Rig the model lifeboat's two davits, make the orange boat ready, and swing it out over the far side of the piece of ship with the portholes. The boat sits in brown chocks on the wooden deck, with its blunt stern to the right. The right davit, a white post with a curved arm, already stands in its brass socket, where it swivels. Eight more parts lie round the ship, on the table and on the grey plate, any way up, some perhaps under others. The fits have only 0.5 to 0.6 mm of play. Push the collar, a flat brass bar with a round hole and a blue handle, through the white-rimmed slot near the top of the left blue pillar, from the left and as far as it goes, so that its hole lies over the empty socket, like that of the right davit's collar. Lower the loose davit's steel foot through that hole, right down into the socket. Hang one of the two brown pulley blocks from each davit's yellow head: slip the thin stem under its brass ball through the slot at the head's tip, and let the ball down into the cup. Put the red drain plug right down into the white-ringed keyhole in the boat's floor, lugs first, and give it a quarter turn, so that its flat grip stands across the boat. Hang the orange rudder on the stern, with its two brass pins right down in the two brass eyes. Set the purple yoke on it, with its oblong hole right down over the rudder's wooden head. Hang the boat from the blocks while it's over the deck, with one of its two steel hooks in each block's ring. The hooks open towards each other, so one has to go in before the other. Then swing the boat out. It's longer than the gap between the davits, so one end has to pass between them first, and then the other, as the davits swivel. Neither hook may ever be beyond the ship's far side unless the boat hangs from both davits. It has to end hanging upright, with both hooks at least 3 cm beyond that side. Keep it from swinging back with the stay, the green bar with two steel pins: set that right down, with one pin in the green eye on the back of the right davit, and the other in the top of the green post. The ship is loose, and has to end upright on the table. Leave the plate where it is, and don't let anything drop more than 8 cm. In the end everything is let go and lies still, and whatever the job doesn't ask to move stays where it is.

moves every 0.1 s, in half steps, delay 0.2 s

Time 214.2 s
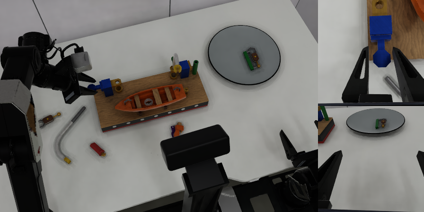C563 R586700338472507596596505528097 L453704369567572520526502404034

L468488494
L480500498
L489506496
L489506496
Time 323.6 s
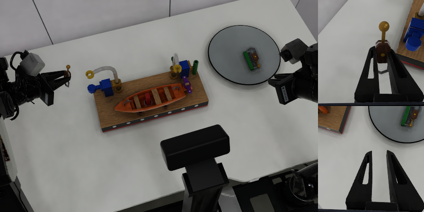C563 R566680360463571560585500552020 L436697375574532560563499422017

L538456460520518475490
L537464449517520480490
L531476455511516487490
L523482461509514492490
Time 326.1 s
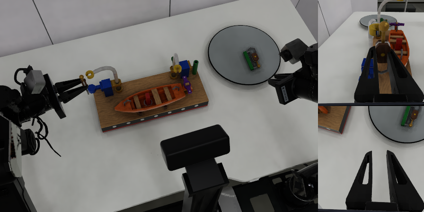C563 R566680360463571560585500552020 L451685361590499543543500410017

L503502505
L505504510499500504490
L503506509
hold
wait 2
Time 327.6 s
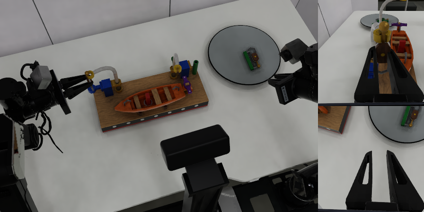C563 R566680360463571560585500552020 L454685364590500543543501410017

L503516503
L501514503
L500510500
L500506500
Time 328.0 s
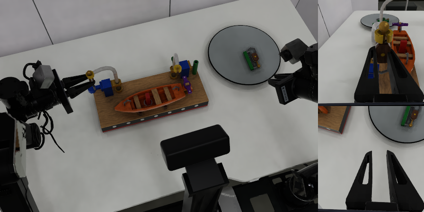C563 R566680360463571560585500552020 L455686364590500543543501410017

L500504500
L500504500
L500504500
hold
hold
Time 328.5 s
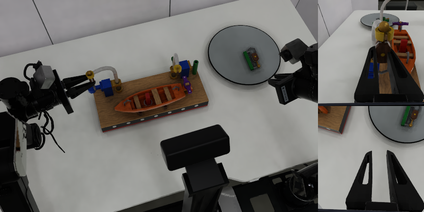C563 R566680360463571560585500552020 L455687365590500543543501410017

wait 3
L511500487
L519498474
L531498470
L536498472
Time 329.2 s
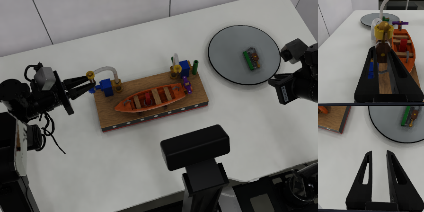C563 R566680360463571560585500552020 L456687363590500544544501410017

L541496475
L543498478
L544498487
L545498491
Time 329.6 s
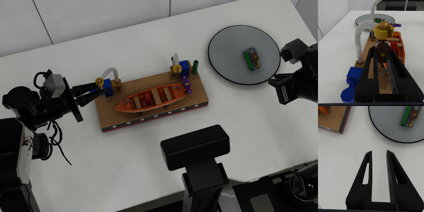C563 R566680360463571560585500552020 L463687359590500544544501410017

L531498495
L525500500
L522500503
L524500503
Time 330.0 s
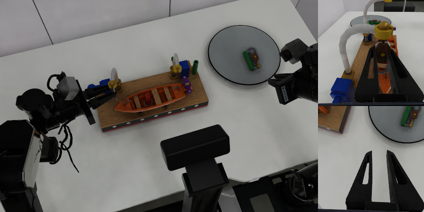C563 R566680360463571560585500552020 L470687357590500543543500410017

L520498502
L515500505
L515500507
L514500509
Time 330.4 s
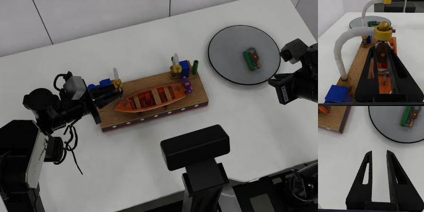C563 R566680360463571560585500552020 L474687358590500543543501410017

L515500507
L511500506
L507500504
hold
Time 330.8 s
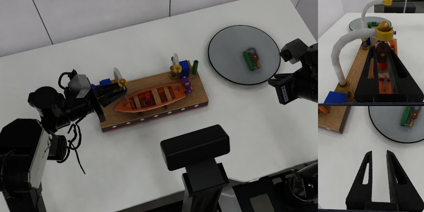C563 R566680360463571560585500552020 L476687359590500543543501410017

hold
hold
hold
hold
hold
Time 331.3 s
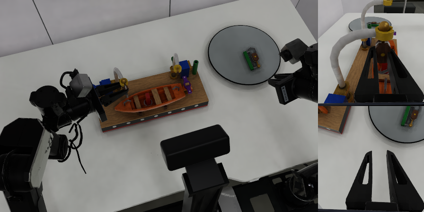C563 R566680360463571560585500552020 L477687359590500543543501410017

L498502499
L496502499
L496502499500498500514
L496500499500498500513
L499500497500500500511
hold
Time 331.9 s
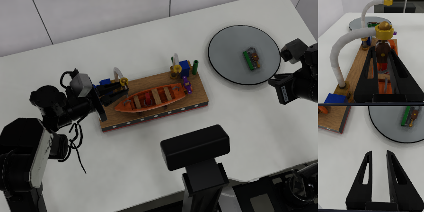C563 R566680360463571560585500552020 L477687359590501543543500410023

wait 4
L485500495
L476500490
L472500489
L478498491
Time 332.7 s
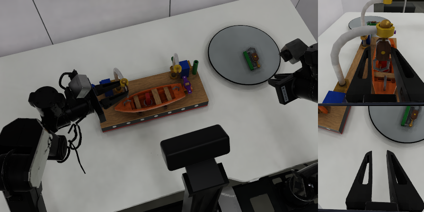C563 R566680360463571560585500552020 L475687359590501543543500410029

L482498492
L485498493
L485498493
L485496493
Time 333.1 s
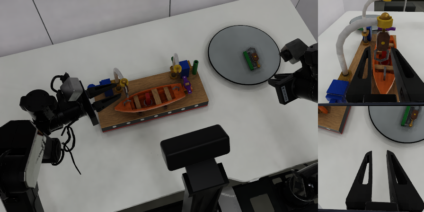C563 R566680360463571560585500552020 L471688357590501544544500410029

L485496493
L491498495
L497498497
hold
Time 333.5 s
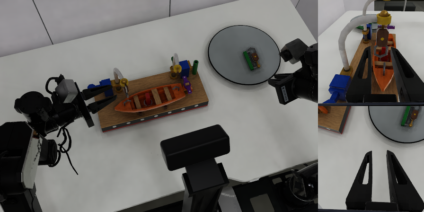C563 R566680360463571560585500552020 L469687356590501544544500410029

hold
hold
R500506515500504500512 L489490509494490500500
R497514529501506498512 L479482521487480500500
R495530549502510494507 L470472522487474502500
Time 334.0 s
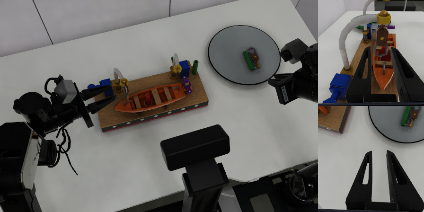C563 R566680361463571561585500552022 L468687356589501545545499411029

R494542559501512492500 L469466519489472503500
R494536544499508496500 L477472512493480502500
R495538542499508496500 L478474504492482504500
R496540551502510494500 L472480504488478505500
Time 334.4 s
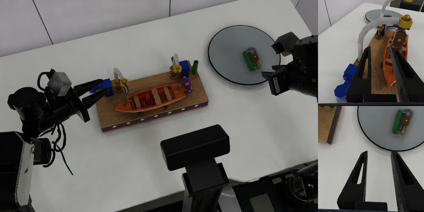C563 R566684370469571564589496546031 L463685360581507558559491420029

R495544549500510494500 L474478502491480503500
R496550547500512494500 L473474498492480504500
R497552549502512492500 L470480497488478505500
R497550543502510494500 L472480495490482505500
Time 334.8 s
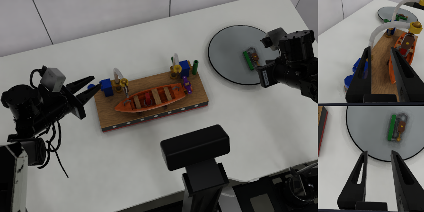C563 R565691379476570567591493540031 L458683361572515568570486430029

R497556541500510494500 L471478491490480505500
R499558544502512492500 L468482488487476507500
R499552535500510494500 L473484485490482505500
R500554527500510494500 L469480478489480507500
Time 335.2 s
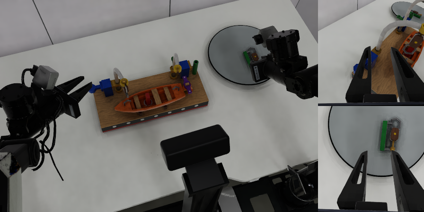C563 R565700388485569571594488532031 L452681360560524576580482442029

R503552530504512495500 L461486471484474510500
R501548523502508494500 L456482459482472511500
R501542515499506496500 L457480451484472512500
R500520506 L457482442483472514500
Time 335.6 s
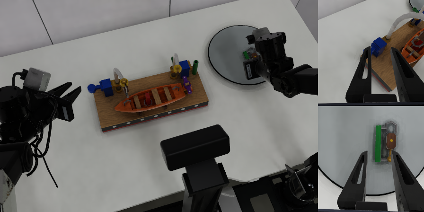C563 R566709395493568573596484524031 L445681356546537581589481458029

R497508501 L460484435483474514500
L476484457491486510500
L478486455491488508500
L471494445486482510500
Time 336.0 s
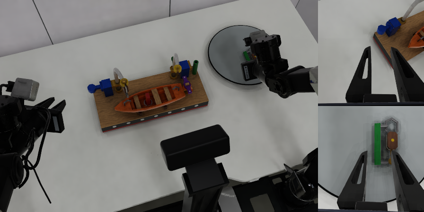C563 R567713397496568573596483522031 L437680345528551582596484477029

L475496448488484511500
L477488447490486512500
L475496440488484511500
L478496438488484511500
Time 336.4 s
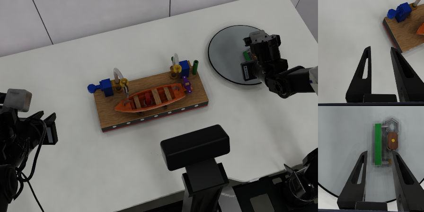C563 R566713397495568573596483522031 L432680336516560579599489488029

L487492462494492506500
L492492472497494503500
L488498471494494505500
L489500467492494506500
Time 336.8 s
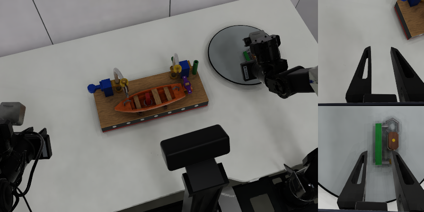C563 R566713397495568573596483522031 L429680327506566575600494497029

L490496472496494505500
L492496479497496503500
L496498486
L495498488497496503500
